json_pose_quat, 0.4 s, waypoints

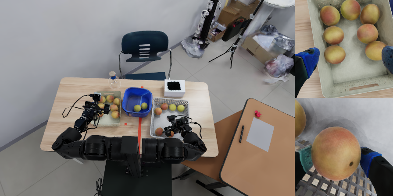R 225 -210 29, -2 24 -97, 36 -91 -23, 52. L 345 254 185, 67 -3 -75, -10 -99 -5, 79. Camera -185 -45 1231, 49 0 -87, 3 -100 2
{"right": {"position": [0.225, -0.210, 0.029], "rotation": [0.119, -0.976, -0.182, -0.011], "gripper": 0.052}, "left": {"position": [0.345, 0.254, 0.185], "rotation": [0.005, -0.933, 0.056, -0.356], "gripper": 0.079}}

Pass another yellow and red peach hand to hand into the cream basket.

{"right": {"position": [0.229, -0.223, 0.099], "rotation": [0.120, -0.975, -0.188, -0.018], "gripper": 0.045}, "left": {"position": [0.339, 0.242, 0.191], "rotation": [-0.018, -0.922, -0.029, -0.386], "gripper": 0.080}}
